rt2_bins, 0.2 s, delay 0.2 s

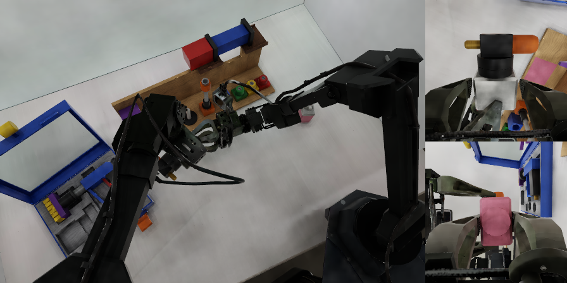R 379 -46 150, 18 98 -1, -3 0 -100, 38. L 371 -18 161, 1 0 -100, 96 28 0, 67. Camera 153 15 763, 31 -17 -94, -51 -86 -1

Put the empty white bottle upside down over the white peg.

0 128 128 128 128 128 128 255 127 129 137 128 128 128 0
